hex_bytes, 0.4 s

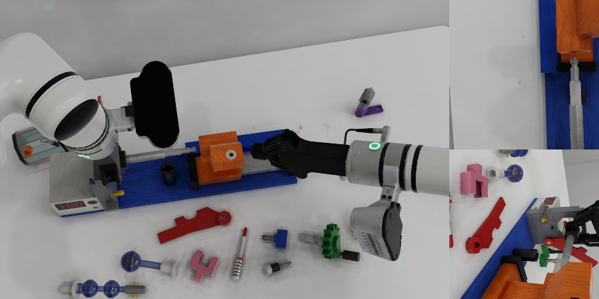R 48 639 325, -84 43 33, -40 -90 15, 0. L -162 672 326, -4 96 26, 15 26 -95, 26. Camera 785, 0 89 46, 100 0 0

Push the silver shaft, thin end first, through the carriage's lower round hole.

83F82F8617FA808803FFF800800800800800800FFF
